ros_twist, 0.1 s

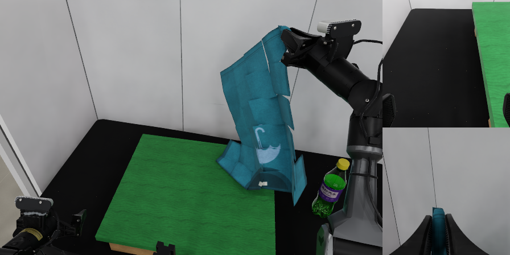R 376 -180 605, 77 62 16, 64 -76 -8, 11. L 107 316 204, 86 6 -51, 6 -100 -2, 101. Camera -265 -93 877, 74 15 -66, 19 -98 0

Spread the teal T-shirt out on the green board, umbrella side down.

right_twist: {linear: {x: 0.016, y: -0.178, z: 0.122}, angular: {x: 0.18, y: -0.32, z: -0.61}}
right_gripper: {position: 0.000}
left_twist: {linear: {x: 0.000, y: 0.000, z: 0.000}, angular: {x: 0.00, y: 0.00, z: 0.00}}
left_gripper: {position: 0.101}
